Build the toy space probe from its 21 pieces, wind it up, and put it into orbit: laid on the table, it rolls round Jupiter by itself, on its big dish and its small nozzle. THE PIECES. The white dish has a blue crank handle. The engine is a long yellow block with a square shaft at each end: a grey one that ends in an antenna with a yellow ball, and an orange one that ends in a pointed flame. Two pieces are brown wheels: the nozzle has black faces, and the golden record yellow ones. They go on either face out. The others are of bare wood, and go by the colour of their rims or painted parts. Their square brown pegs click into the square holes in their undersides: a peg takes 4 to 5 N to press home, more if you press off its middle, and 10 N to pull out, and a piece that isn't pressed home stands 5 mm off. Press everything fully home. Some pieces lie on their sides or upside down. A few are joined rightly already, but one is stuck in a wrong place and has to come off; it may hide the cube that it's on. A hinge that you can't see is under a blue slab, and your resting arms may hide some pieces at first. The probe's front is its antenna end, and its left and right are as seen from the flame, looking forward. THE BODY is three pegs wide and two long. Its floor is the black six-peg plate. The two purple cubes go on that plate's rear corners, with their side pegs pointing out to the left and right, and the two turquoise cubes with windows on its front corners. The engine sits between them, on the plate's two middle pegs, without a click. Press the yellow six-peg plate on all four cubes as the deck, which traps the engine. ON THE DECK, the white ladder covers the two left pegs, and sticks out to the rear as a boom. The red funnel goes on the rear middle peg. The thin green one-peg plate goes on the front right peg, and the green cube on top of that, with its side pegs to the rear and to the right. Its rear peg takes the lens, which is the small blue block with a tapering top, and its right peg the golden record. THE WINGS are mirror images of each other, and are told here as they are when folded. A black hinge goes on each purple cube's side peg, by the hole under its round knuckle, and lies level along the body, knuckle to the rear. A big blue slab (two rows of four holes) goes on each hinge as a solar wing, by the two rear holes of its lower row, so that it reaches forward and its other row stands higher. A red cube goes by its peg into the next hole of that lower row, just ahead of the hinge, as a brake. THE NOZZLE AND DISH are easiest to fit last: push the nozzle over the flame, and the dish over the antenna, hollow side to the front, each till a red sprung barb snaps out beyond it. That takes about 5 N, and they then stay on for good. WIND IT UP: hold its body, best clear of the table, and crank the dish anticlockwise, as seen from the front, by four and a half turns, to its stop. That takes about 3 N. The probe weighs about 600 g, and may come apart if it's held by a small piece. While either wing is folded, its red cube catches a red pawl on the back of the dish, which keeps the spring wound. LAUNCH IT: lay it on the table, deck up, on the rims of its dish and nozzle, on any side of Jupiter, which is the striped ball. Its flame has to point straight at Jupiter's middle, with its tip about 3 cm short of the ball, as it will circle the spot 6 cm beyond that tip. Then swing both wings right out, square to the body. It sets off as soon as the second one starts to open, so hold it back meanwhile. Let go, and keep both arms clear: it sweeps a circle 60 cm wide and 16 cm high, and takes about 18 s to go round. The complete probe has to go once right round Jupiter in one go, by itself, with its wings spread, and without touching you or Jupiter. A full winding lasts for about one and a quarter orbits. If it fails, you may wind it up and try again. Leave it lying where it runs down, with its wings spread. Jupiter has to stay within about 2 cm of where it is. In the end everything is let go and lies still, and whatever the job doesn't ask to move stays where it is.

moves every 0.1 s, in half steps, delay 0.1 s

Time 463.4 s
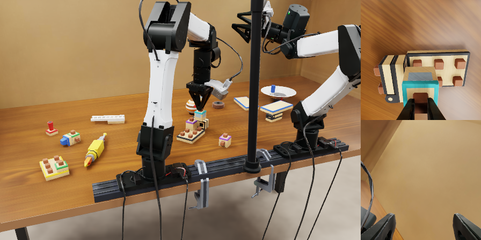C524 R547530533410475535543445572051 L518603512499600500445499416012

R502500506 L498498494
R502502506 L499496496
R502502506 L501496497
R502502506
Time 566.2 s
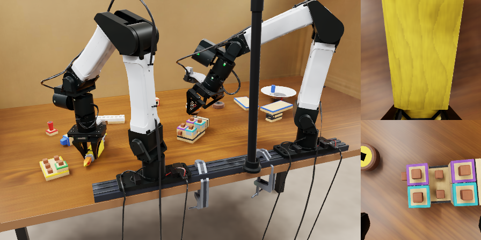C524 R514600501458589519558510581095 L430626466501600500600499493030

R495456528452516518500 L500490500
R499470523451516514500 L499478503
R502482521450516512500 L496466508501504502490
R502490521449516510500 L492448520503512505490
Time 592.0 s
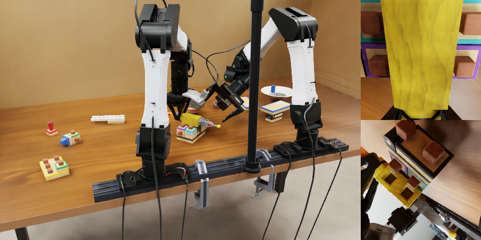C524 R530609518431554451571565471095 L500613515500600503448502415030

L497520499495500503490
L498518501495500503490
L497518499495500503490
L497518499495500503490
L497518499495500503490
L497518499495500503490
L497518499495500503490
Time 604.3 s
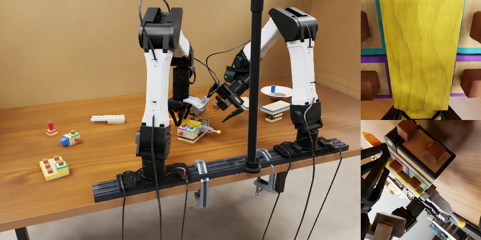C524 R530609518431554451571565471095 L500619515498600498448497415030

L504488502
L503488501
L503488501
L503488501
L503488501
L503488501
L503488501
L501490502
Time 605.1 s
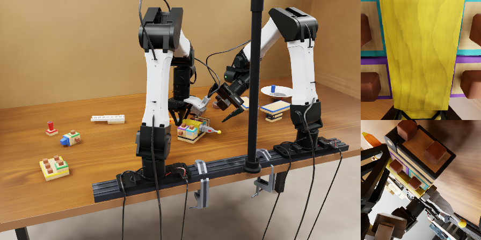C524 R530609518431554451571565471095 L501619515497600498448497415030

L500492500
L500494500
L500494500
L500494500
L500494500
L500496500
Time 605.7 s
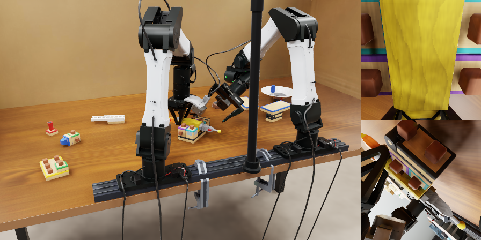C524 R530609518431554451571565471095 L501618515497600499448498415030

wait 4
L500498500
L500496500
L500492500498500501490
L501490502
L501488504
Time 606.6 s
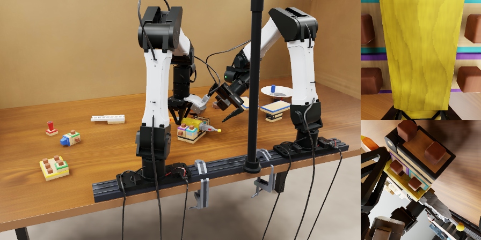C524 R530609518431554451571565471095 L500618515497600499448497414030

L502486511
L503486512
L502484513
L502484513
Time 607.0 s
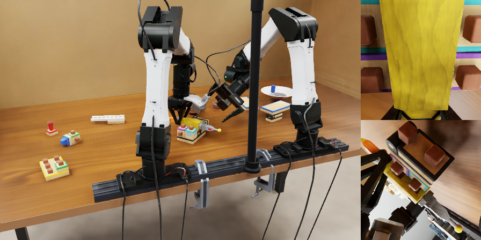C524 R530609518431554451571565471095 L500617514497600497448496414030

L502484513504502502490
L503484515
L502488513
L499492513
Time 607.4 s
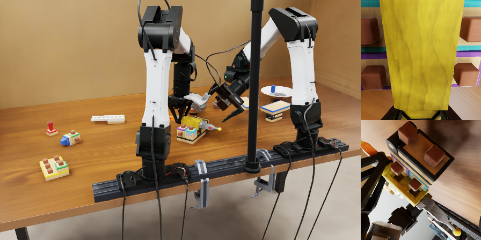C524 R530609518431554451571565471095 L501616514497600496448495415030

L496496512
L496498512502502503490
L496500512
L496500512
L496500512
L498500511
L498500511
L498500511
L498500511
L498500511
L498500511
L498502508
L499504506
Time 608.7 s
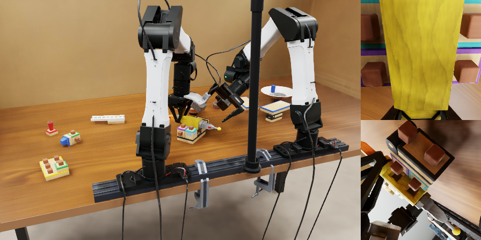C524 R530609518431554451571565471095 L500615514496600497448495415030

L499504503
L499504503
L499504503
L499504503
L499506503
L499504503
L501504502
L499504503
L499506503
L501508502
L501510502
L502516499501500497490
L499522496
L500522493
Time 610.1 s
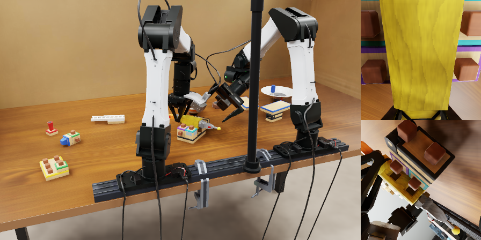C524 R530609518431554451571565471095 L500615515495600498448496415030

L498526482
L496528481494500499490
L495530479494500499490
L495530479493500500490
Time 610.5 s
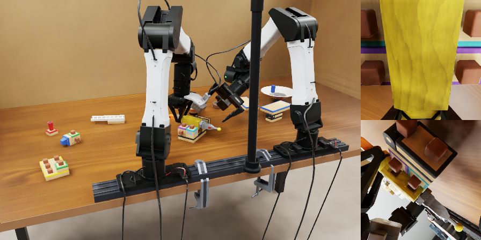C524 R530609518431554451571565471095 L501616516496600501448499415030

L494528477491500501490
L493528478491500501490
L493528478491500501490
L493528478491500501490
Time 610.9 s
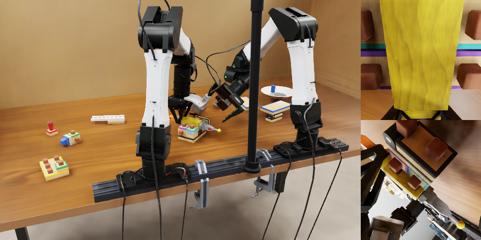C524 R530609518431554451571565471095 L501617516496600501448499415030

L493528478491500501490
L493526478491500501490
L493526478491500501490
L493526478491500501490
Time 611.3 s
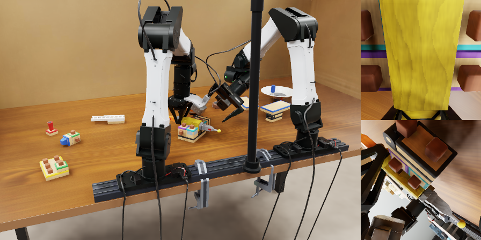C524 R530609518431554451571565471095 L501617516496600502448499415030

L493526478491500501490
L493524478491500501490
L493524478491500501490
L494520480491500501490
L493518483491500501490
L493518483491500501490
L494518485493500500490
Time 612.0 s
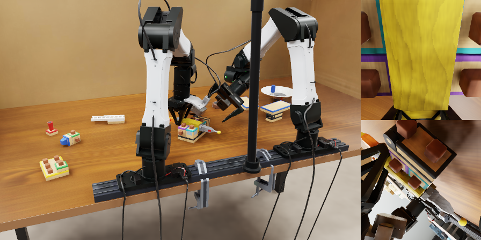C524 R530609518431554451571565471095 L500619516496600501448499415030

L495516486493500500490
L496514483493500500490
L496516483493500500490
L495514486493500500490
L494516485493500500490
L495516486493500500490
L495514486493500500490
L495516486493500500490
L495516486493500500490
L495516486493500500490
L497514488493500500490
L495514489493500500490
L496514493493500500490
L497512495493500500490
L496512498493502500490
L496512498493500500490
L496512498493500500490
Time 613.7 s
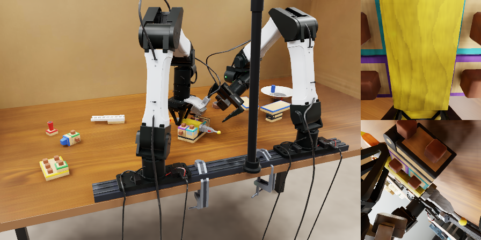C524 R530609518431554451571565471095 L500619516496600500447498415030

L495512496
L496510498
L496510498
L496510498
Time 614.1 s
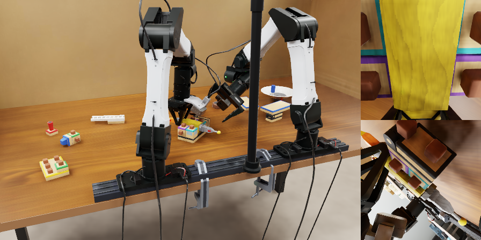C524 R530609518431554451571565471095 L500619516496600499447497415030

L495510496
L496510498
L496510498
L495510496
L495510496
L496510498
L495510496
L495510496
L489502512505498504490
L483494528512494507490
L475496517507496510490
L469498504502496513490
L476498514504496509490
L482496524509496506490
L475500517507496510490
L470504506502496513490
L472504509503496512490
L475504517507494510490
L481506511503496508490
L485508506502496506490
L488508501499496503490
L493510497497498502490
L497512492496498501490
L500512490494498499490
L499512491
L499512491
L498512494
L498512494
L498512494
L498512494
L498512494
L498512494
L498512494
L497512492
L499512491
L499512491
L499512491
L496510493
L495510496
L495510496
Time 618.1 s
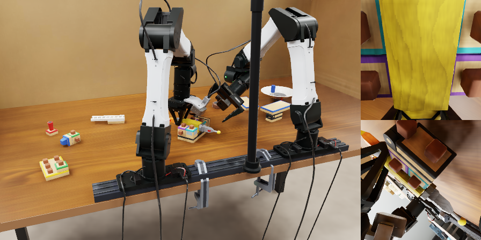C524 R530609518431554451571565471095 L500619516496600499447497415030

L496510498
L496510498
L495510496
L495510496
L495510496
L495510496
L495510496
L495510496
L495508496
L495508496
L495510496
L496510498
L498506497
L498504497498500501490
L503500501500500500490
L506496501501500497490
L506492501
L506488501
L504488499
L502486499500498500490
L502486499
L501488502
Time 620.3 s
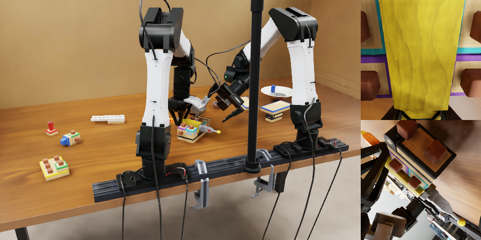C524 R530609518431554451571565471095 L500619516496600498447496415030

L502488503
L502488503
L502488503
L502488503
L502488503
L501488504
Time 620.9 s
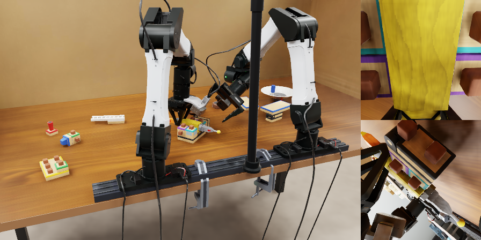C524 R530609518431554451571565471095 L500619515496600497447495415030

L501490504
L502492503
L501492504
L501492504
L502492503
L502492503
L501492504
L501492504
L501492504
L501492504
L500488507
L499484513506500498490
